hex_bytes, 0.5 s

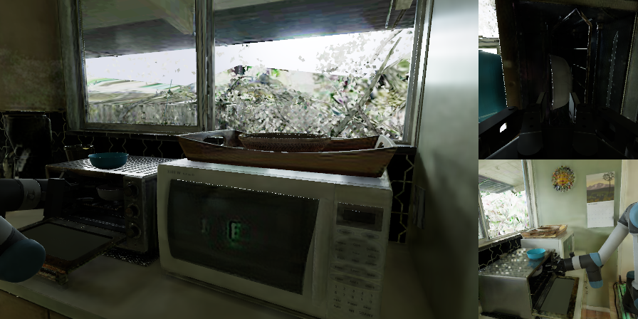R -453 235 791, 36 24 90, -9 97 -22, 30. Camera 428, 0 16 99, 100 -1 0

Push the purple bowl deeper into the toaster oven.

8027CB5157A68007F4006
